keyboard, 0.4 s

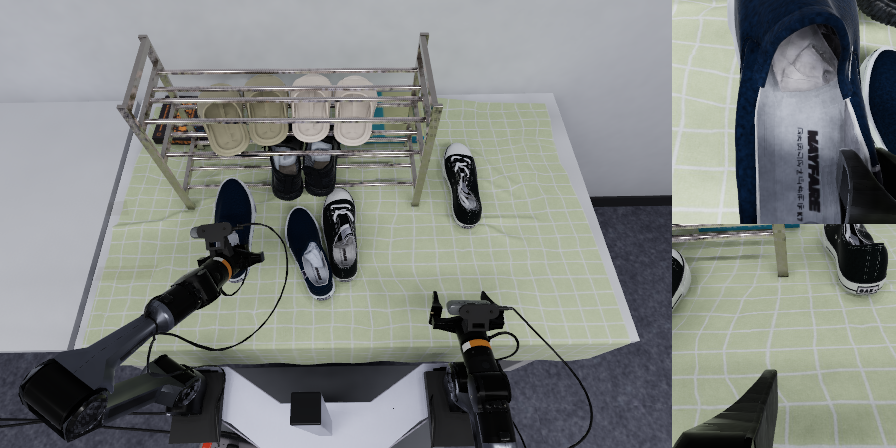R 265 890 288, -1 44 90, 100 1 0, 100. L -227 874 399, 13 73 67, 98 -19 2, 10. Camera 1015, -1 88 47, 100 1 0

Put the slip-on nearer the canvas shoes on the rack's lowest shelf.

R> a21 f1 w7 k6 q5 j2 x20 L> w1 x10
